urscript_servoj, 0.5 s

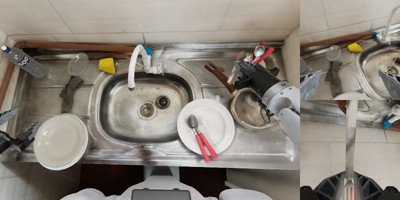R joints -88 65 63 -131 -38 17 -24, 433 -252 255, 81 38 -45, -36 92 13, 10. L joints 3 52 -23 -124 -75 41 -52, 253 403 285, 76 -29 -58, -37 -93 -1, 83. Camera 157 1 837, 26 5 -97, 0 -100 -6
servoj([-1.5353, 1.1406, 1.1021, -2.2853, -0.6638, 0.3033, -0.4127]) # right
rq_move(224) # right
servoj([0.0481, 0.9135, -0.3976, -2.1636, -1.3136, 0.7175, -0.9063]) # left
rq_move(0) # left

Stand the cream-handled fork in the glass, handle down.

servoj([-1.5662, 1.0584, 1.0607, -2.2477, -0.6599, 0.3978, -0.3595]) # right
rq_move(255) # right
